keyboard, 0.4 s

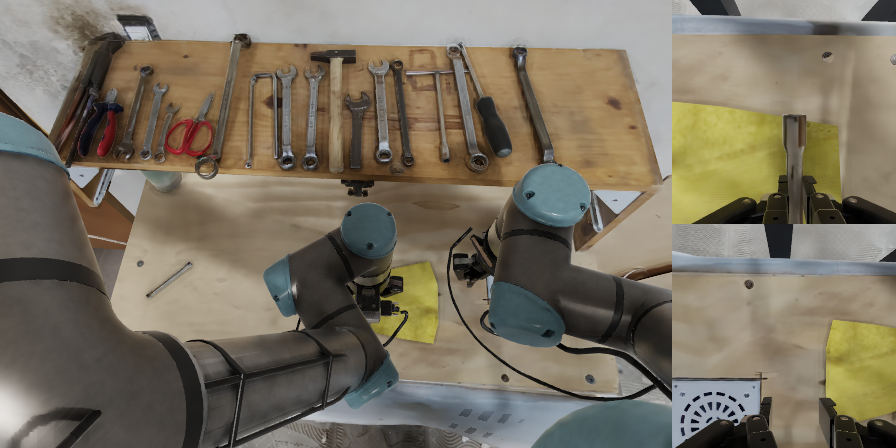R 221 738 243, 0 100 1, -100 0 7, 42. L 18 839 250, 0 100 0, -100 0 7, 14. Camera 893, -5 90 44, 100 5 0

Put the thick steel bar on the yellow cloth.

R> x1 L> f14 x14
